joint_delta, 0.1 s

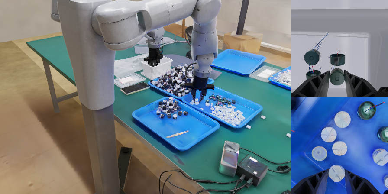R joints 14 -72 -68 -78 114 34 12, 441 -190 32, 0 1 -100, 70 -71 -1, 18. L joints 14 -63 17 -46 -16 17 -64, 518 238 32, -1 0 -100, -100 -1 1, 18. Camera -391 -798 651, 55 66 -51, 77 -63 0

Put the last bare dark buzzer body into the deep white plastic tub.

R495497501503500499497482 L502497500506499496500482
